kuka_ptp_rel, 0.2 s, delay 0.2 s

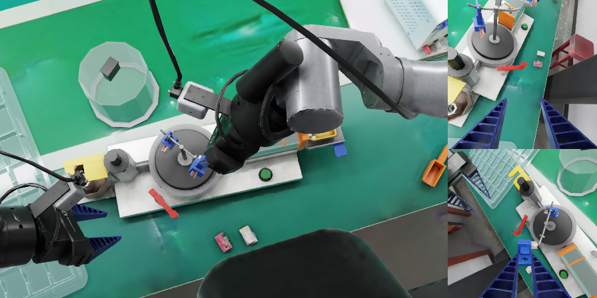R joints -69 -55 49 -115 -92 71 -68, 326 -5 248, 2 56 -83, 74 -56 -36, 19. L joints -23 85 -34 -113 122 55 141, 274 183 183, -3 -71 -70, -90 -29 33, 52. Camera 138 21 1119, 22 -7 -97, -29 -96 0

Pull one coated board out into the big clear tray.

R: PTP_REL {A1 11.33, A2 -0.11, A3 -3.76, A4 0.05, A5 -7.45, A6 -3.05, A7 -16.41}
R: GRIP(0.0)
L: PTP_REL {A1 -2.51, A2 -4.86, A3 -2.25, A4 2.65, A5 0.08, A6 2.94, A7 0.25}
L: GRIP(52.4)
